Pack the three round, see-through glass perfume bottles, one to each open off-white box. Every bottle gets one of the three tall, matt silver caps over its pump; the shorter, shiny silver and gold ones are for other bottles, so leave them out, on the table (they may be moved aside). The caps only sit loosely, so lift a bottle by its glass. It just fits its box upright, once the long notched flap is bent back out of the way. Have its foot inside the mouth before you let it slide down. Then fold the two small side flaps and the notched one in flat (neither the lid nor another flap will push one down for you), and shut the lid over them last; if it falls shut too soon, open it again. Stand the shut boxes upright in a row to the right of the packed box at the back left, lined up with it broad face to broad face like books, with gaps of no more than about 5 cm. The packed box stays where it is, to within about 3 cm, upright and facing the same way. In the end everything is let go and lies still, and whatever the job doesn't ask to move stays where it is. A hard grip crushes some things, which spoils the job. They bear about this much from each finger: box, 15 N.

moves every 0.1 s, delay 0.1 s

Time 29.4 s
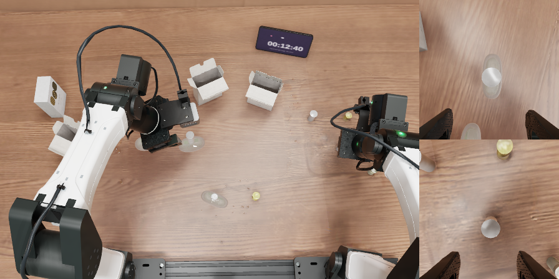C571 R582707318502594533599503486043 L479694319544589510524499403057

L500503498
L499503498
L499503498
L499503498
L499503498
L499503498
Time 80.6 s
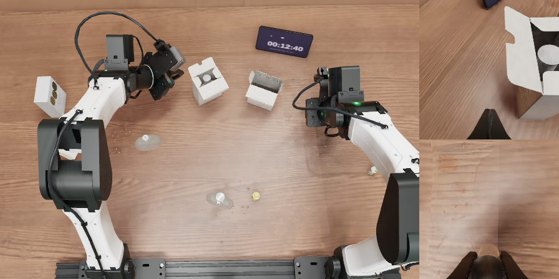C571 R565712343495589545600502507018 L480706364569559542549505413000

R500503500 L516495511
R500503500 L511487507500498500500
R500503500 L509484500
R500502499 L509482497
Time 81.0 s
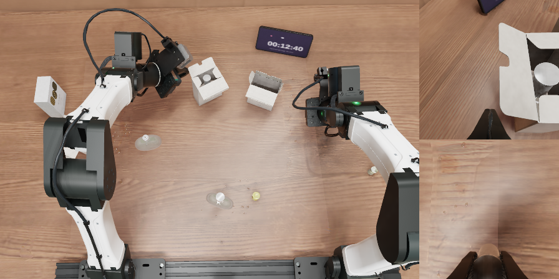C571 R565712343495589544600502507018 L483705365569559542549504413000

L509479494
L511477497501499501500
L512478499501499500500
L512481501
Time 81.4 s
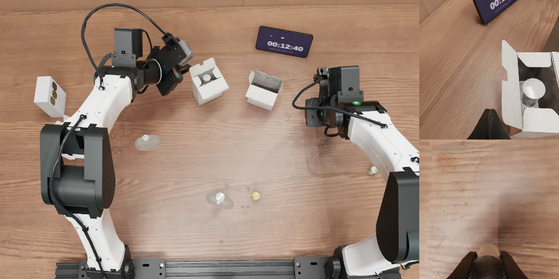C571 R565712343495590544600502507018 L485699364569558544550506413000

L512481502
L510484503
L508484505
L506488504501499501500
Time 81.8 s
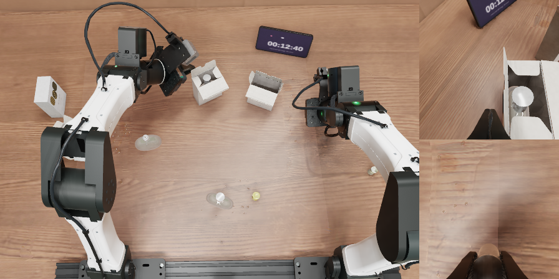C571 R565712343495590544600502507018 L487698363569559543550505413000

L506491502
L510490498
L513490495
L515493491
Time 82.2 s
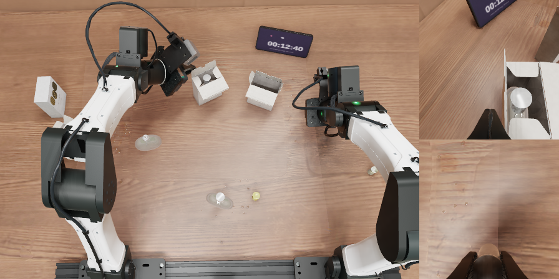C571 R565712343495590544600502507018 L488697363568559543550506413000

L515498489
L512507490498499500500
L509511491
L506523493495499501500
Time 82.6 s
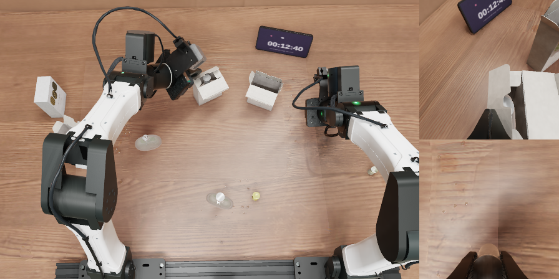C571 R565712343495590544600502507018 L491697360569558544549507413000

L505532494493499501500
L505518497496499501500
L504508496498499501500
L505494497498500502500
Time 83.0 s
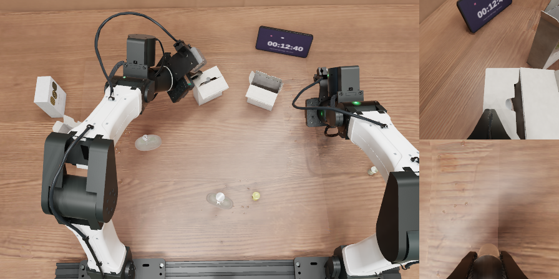C571 R565712343495590544600502507018 L491698360569557545550508413000

L506484498499500502500
L506474501
L506472506504500501500
L504469508509499506514
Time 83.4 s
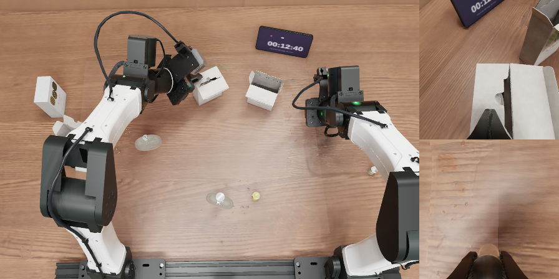C571 R565712343495590544600502507018 L491697357569560542549504413000

L502470506512498512510
L500478502514497518517
L498484502515497520511
L496493501511497517506
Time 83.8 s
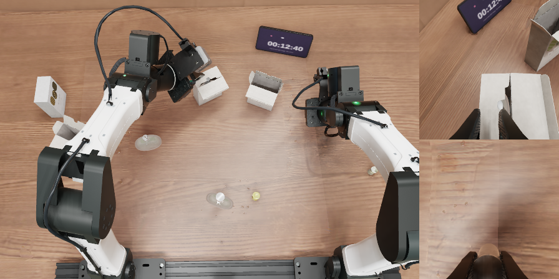C571 R565712343495590544600502507018 L492691357562562548549517415019

L494500499510496518513
L493502499511495520512
L495499499509496516506
L493496501509496516513
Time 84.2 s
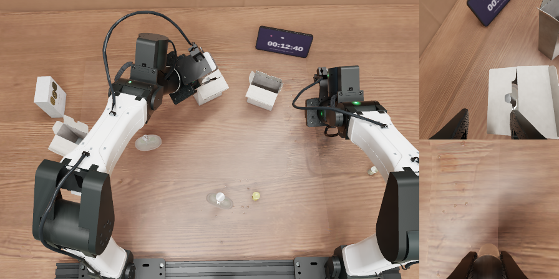C571 R565712343495590544600502507018 L491690356551566556547534418033

L490498501509496516513
L492500500508496515506
L495500500506497511500
L497499501504498507500
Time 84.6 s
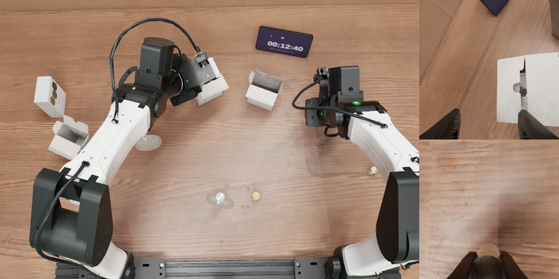C571 R565712343495590544600502507018 L488689356540567562543546423046

L498499501502498504500
L500499500501499503500
L501498500
L501498500
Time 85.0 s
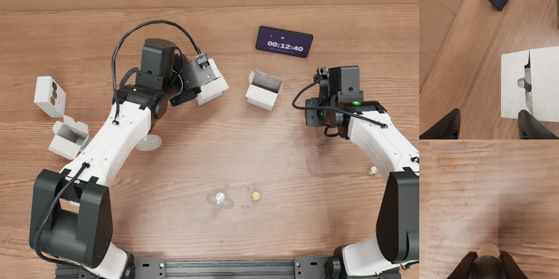C571 R565712343495590544600502507018 L487689356537567564542549424046

L502498500
L501498500
hold
hold
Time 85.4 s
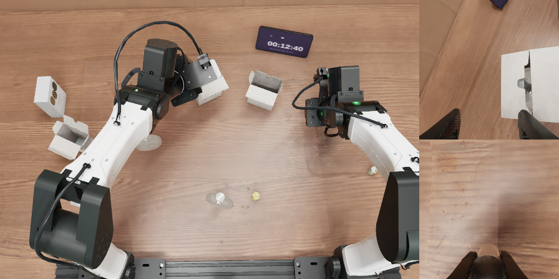C571 R565712343495590544600502507018 L488689356536567565542550424046

hold
L501498501
L501498501
L513497501500498502516
